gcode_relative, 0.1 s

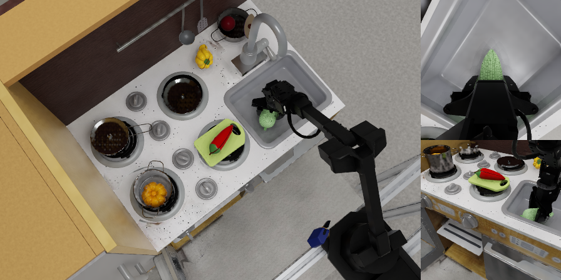R 385 -64 -32, 3 1 -100, -78 -62 -3, 43. Camera 198 284 1070, 19 -16 -97, -62 -79 1

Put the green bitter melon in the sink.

G91 G1 X-0.5 Y-0.2 Z-0.8 A0.2 B0.1 C0.0 S53.6
